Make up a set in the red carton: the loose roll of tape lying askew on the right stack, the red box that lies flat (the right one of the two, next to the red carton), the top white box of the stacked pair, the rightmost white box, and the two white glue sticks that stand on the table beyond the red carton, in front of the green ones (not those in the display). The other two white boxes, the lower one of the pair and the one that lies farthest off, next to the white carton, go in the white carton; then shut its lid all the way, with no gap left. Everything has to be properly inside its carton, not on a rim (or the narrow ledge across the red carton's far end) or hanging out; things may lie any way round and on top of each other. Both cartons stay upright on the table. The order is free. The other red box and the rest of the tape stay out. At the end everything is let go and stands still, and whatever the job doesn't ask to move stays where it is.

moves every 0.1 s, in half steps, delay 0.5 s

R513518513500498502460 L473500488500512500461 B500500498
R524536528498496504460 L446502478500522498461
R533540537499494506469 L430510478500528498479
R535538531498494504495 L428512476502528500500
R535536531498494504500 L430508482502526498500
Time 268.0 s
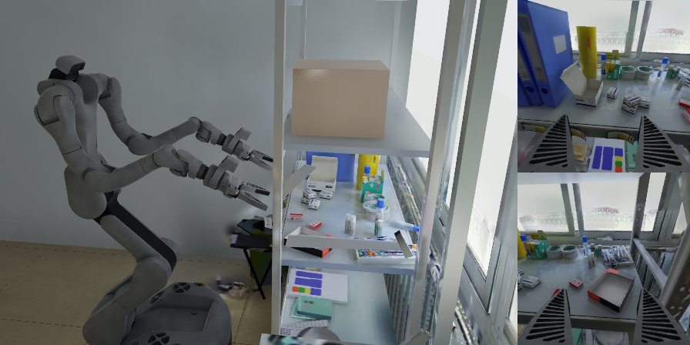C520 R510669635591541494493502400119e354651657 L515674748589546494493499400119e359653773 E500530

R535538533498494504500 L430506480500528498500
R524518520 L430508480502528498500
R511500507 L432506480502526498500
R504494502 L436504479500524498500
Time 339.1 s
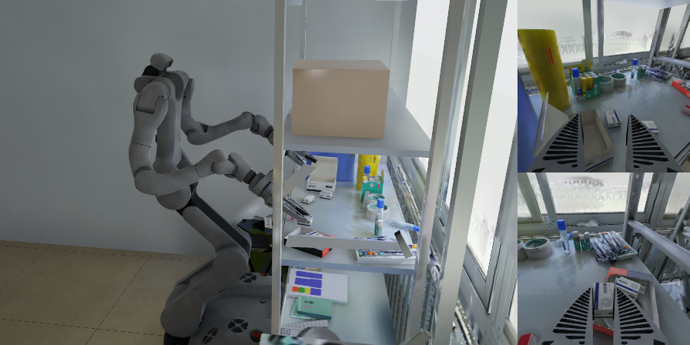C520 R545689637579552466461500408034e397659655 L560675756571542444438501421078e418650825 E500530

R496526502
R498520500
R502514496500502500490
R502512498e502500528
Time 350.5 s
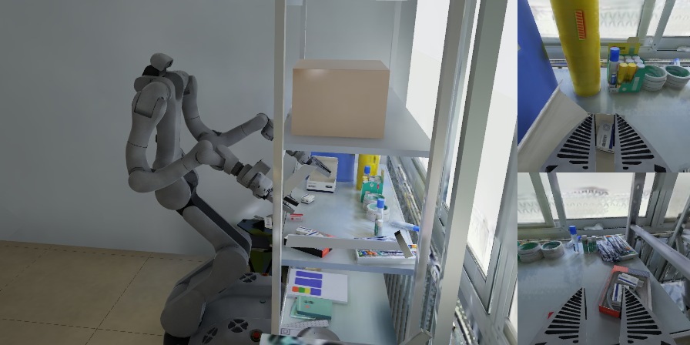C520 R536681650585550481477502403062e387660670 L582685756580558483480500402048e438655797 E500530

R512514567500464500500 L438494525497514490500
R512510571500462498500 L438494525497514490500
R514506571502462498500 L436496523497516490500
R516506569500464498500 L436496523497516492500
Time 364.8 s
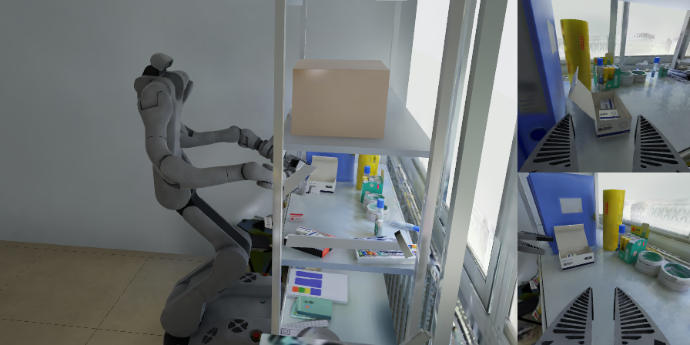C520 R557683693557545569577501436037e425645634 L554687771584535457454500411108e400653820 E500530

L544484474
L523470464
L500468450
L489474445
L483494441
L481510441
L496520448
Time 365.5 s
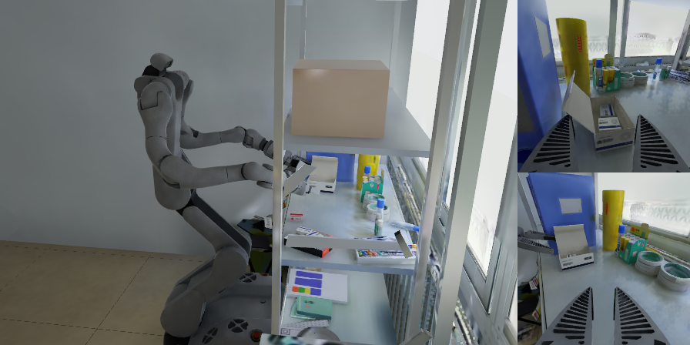C520 R557683693557545569577501436037e425645634 L561685765583534457454500411108e406654819 E500530

L508518455
L514510471
L510512481
L509518485
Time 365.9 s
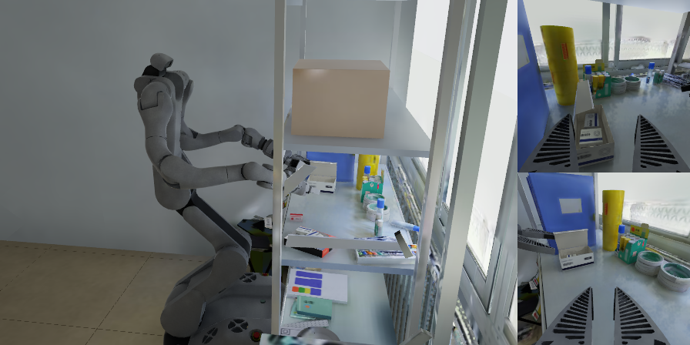C520 R557683693557545569577501436037e425645634 L558684752583534457454500411108e407656814 E500530

L507520487
L505514492
L504512496
L502510498
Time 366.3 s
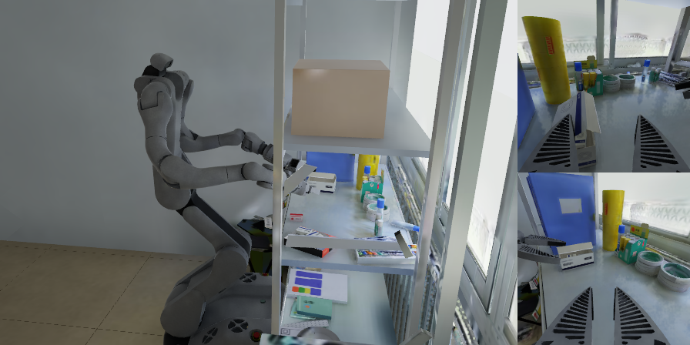C520 R557683693557545569577501436037e425645634 L560686746583535457454500411108e408657811 E500530

L500512498
L500512498
L500514498
L500512500
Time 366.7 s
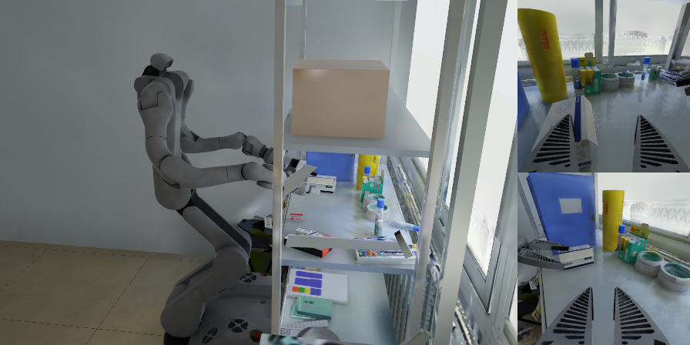C520 R557683693557545569577501436037e425645634 L561690743583535457454500411108e409658810 E500530

L498508500
L498508502
L498508502
L498508502
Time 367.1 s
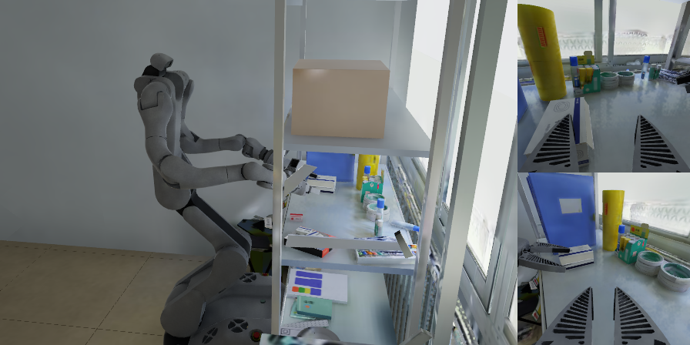C520 R557683693557545569577501436037e425645634 L561692743584534457454500411108e409658809 E500530

L498508502
L498506502
L498506502
L498508502
L498490502
L498470502
L487460509
L475458518
L463464517
L461464515
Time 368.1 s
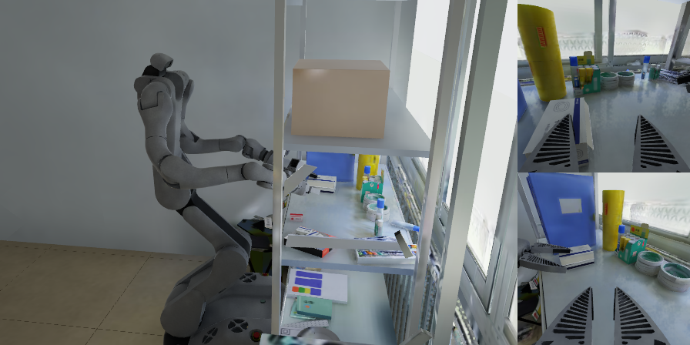C520 R557683693557545569577501436037e425645634 L561692742584534457454500411108e409658809 E500530

L463466517
L463466517
L475480508
L488494501
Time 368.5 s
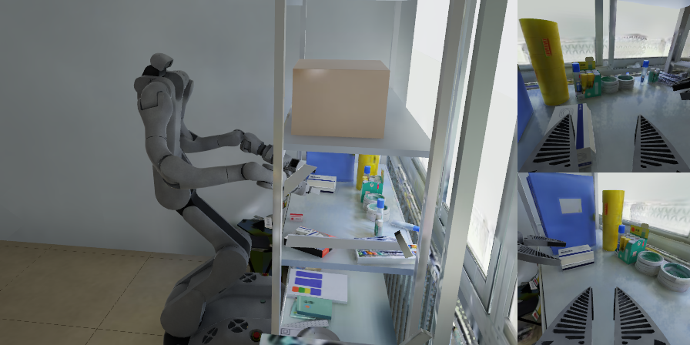C520 R557683693557545569577501436037e425645634 L557683745584534458455501411108e406657811 E500530

hold
hold
hold
hold
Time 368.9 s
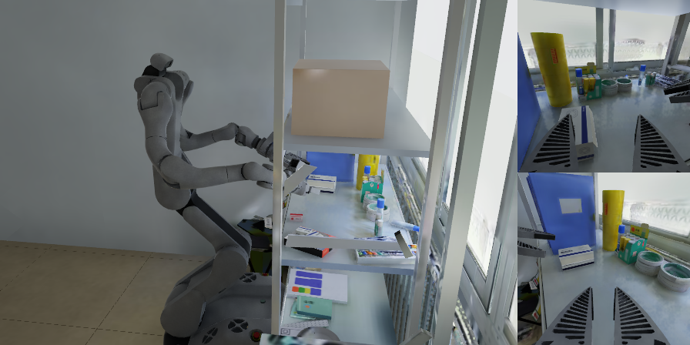C520 R557683693557545569577501436037e425645634 L551677748584534458455501411108e401656812 E500530

hold
hold
hold
hold
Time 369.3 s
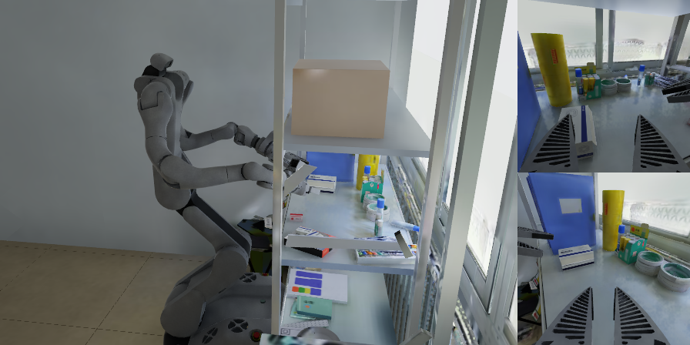C520 R557683693557545569577501436037e425645634 L551677748584534457454500411108e400656813 E500530

hold
hold
hold
hold
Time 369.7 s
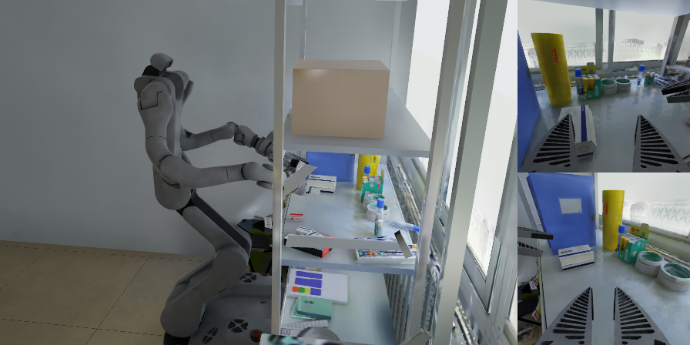C520 R557683693557545569577501436037e425645634 L551677748584534457454500411108e400656813 E500530

hold
hold
hold
hold
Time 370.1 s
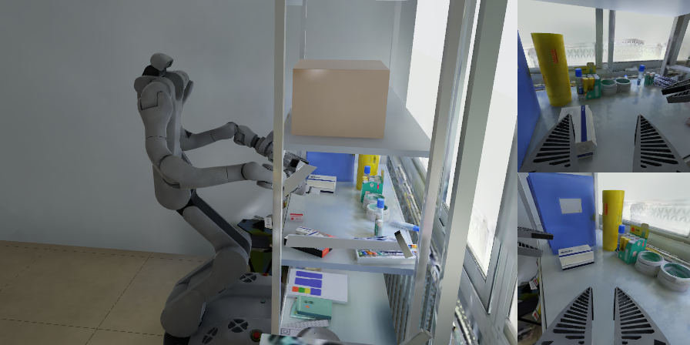C520 R557683693557545569577501436037e425645634 L551677748584534457454500411108e400656813 E500530

done
